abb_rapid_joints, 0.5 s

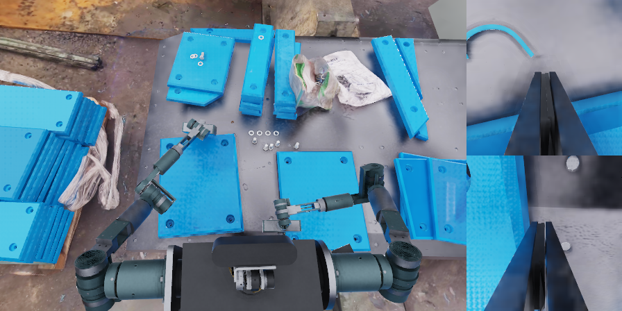R joints -44 76 -6 -109 43 95 -80, 173 -175 88, 4 -9 -99, 4 100 -9, 0. L joints -131 -102 133 -37 -14 57 -31, 675 166 53, 31 -10 -94, -15 -99 6, 0. Camera 27 42 1396, 36 -2 -93, -3 -100 1
T_ROB_R: MoveAbsJ [-43.7,76.5,-6.5,-109.1,42.6,95.1,-79.8], vmax, fine, tool0;
T_ROB_R: g_MoveTo 0.0;
T_ROB_L: MoveAbsJ [-130.7,-101.8,133.4,-36.7,-13.6,57.3,-30.7], vmax, fine, tool0;
T_ROB_L: g_MoveTo 0.0;

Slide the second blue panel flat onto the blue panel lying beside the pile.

T_ROB_L: MoveAbsJ [-129.5,-99.1,138.1,-41.1,-16.0,58.9,-33.7], vmax, fine, tool0;
